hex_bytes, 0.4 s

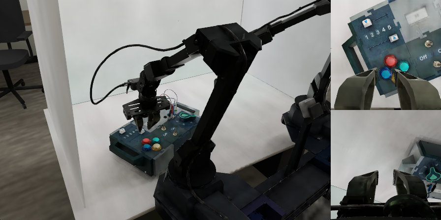R 211 492 954, -29 93 20, -45 5 -89, 27. L -71 509 709, -14 97 19, 89 4 46, 27. Camera 672, 0 53 85, 100 0 0

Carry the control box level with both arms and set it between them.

72E89689E81186A8A89D981470D81A83981C6E89E1
